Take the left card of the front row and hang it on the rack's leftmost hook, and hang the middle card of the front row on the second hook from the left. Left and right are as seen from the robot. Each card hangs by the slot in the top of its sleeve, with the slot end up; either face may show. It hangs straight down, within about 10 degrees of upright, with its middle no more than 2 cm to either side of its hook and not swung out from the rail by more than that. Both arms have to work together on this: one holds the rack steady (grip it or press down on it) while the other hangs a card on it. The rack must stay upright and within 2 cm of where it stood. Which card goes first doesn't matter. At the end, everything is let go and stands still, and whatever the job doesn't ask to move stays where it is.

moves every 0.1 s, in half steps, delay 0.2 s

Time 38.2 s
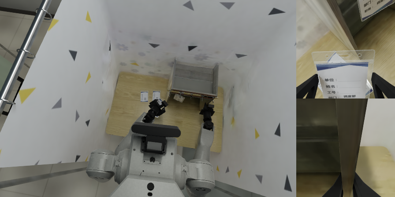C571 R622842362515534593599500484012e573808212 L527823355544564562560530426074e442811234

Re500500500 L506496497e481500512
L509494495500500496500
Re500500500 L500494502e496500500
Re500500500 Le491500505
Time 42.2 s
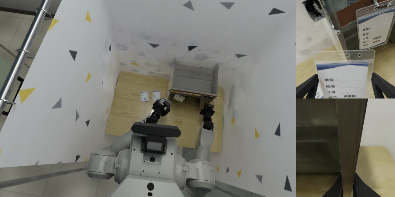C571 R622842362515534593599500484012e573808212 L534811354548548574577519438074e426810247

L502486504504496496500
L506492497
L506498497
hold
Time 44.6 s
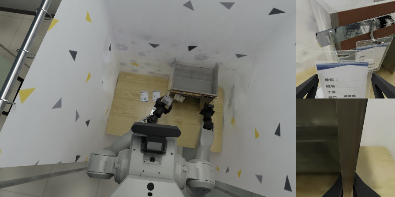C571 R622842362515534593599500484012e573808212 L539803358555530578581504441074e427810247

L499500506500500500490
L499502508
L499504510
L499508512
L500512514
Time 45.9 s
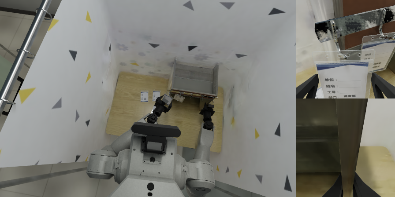C571 R622842362515534593599500484012e573808212 L539808362555530578581504441074e428810249

L503508512
L502510514
L502512514
L499508510e510502499
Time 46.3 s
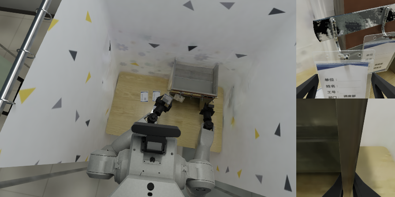C571 R622842362515534593599500484012e573808212 L540809363555529578581504441074e428811249

L498506504e508502495
hold
L500504498
hold
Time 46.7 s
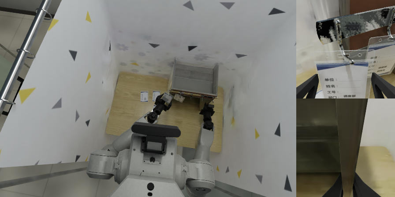C571 R622842362515534593599500484012e573808212 L540809365555528578581504442074e430811250

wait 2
L500504500
L500506500
L500508500
L500510500
L500508500
L500508500
L500508500
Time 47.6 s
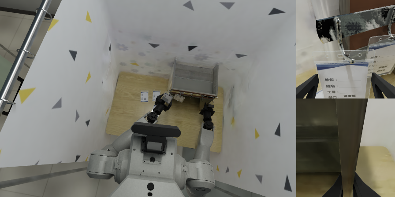C571 R622842362515534593599500484012e573808212 L540810365555528579581504442074e430811250

L500508500
L500508500
L500508500
L498506500
L498506500
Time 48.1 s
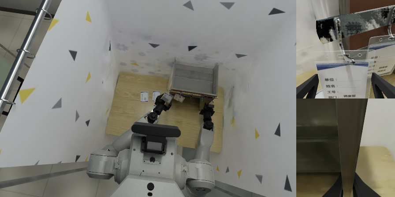C571 R622842362515534593599500484012e573808212 L540810365555528579581504442074e430811249

L500506498
L500506500
L498504500
L498502500500500500517
L500498498500500500517
L500496498500500500513
L500484498
L497482488504498498500
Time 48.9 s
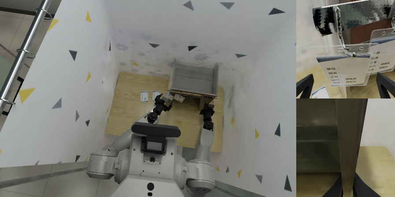C571 R622842362515534593599500484012e573808212 L539813365554530578581504442088e430811249

L492486479504494498500
L480504464502492496500
L473520455502490496500
L473518455502492498500
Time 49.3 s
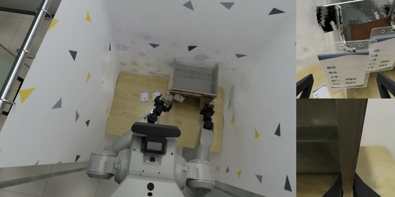C571 R622842362515534593599500484012e573808212 L538813363552530580583504444089e429811246

L475512460502492500500
L490494479504496498500e498496466
L497484494506498495500e504498483
L504482500504500496500
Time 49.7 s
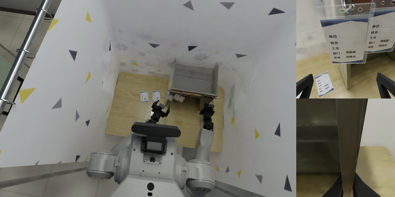C571 R622842362515534593599500484012e573808212 L533819355548532582586504449089e427809237

L500478504
L500480504
L501478506504500496500
L500486504
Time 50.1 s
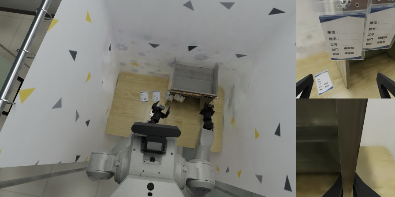C571 R622842362515534593599500484012e573808212 L533819354548531582586504449089e427809235

L500490504
L500494500
hold
hold
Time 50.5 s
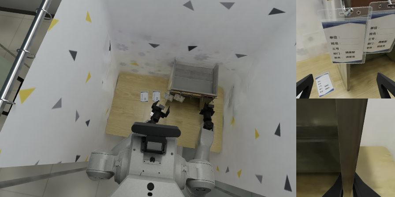C571 R622842362515534593599500484012e573808212 L533817354548530583586504449089e427809235

hold
hold
R500500500500500500540
R500500500500500500540
R500502500500500500540
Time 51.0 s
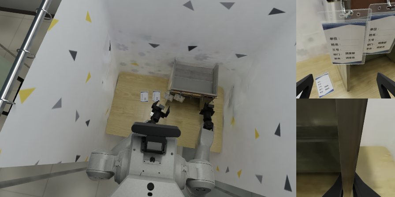C571 R622842362515534593599500484015e573808212 L533817354548530583586504449089e427809235

R498502500500500500540
R498502500500500500538
R498500500500500500525
R498500500500500500509
